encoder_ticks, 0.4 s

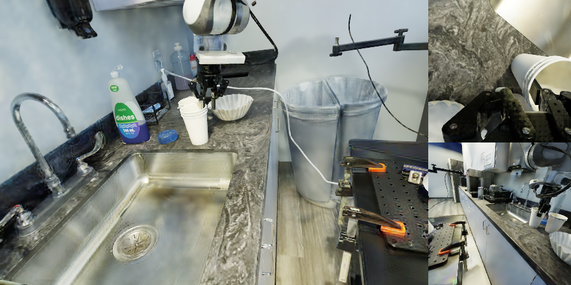R joints -11 24 -6 -109 17 137 16, 624 -162 115, 12 15 -98, 71 68 19, 30. Camera 286 534 391, 39 -79 -47, -92 -36 -15
1917,2325,1979,805,2243,3602,2235,30

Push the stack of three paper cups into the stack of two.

1919,2335,1985,801,2245,3632,2218,30
